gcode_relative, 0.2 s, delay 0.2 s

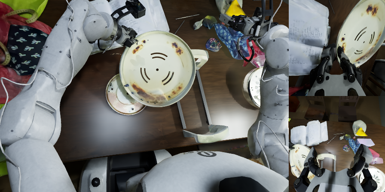R 560 -253 323, 82 10 -56, 14 -99 2, 120. L 540 67 150, 17 -66 -73, -84 -49 25, 4. Camera 158 205 858, 22 -22 -95, -6 -97 22

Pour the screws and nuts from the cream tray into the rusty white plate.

T2 G91 G1 X-0.1 Y-0.3 Z2.8 A0.0 B-0.9 C-0.9 S0.0
